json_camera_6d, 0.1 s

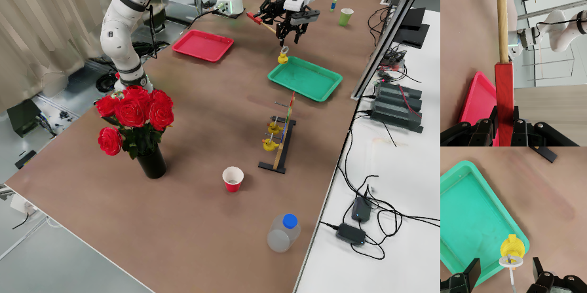R 313 -474 1104, 3 59 81, -96 25 -15, 68. L 196 -697 1307, -92 39 5, -30 -61 -73, 21. Camera 865, -3 -59 -81
{"right": {"position": [0.313, -0.474, 1.104], "rotation": [0.291, 0.769, -0.569, -0.956, 0.251, -0.150], "gripper": 0.068}, "left": {"position": [0.196, -0.697, 1.307], "rotation": [0.254, 0.687, -0.681, -0.303, -0.612, -0.731], "gripper": 0.021}}

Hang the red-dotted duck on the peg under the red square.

{"right": {"position": [0.307, -0.469, 1.124], "rotation": [0.251, 0.777, -0.577, -0.968, 0.219, -0.125], "gripper": 0.068}, "left": {"position": [0.196, -0.697, 1.307], "rotation": [0.254, 0.687, -0.681, -0.303, -0.613, -0.730], "gripper": 0.000}}
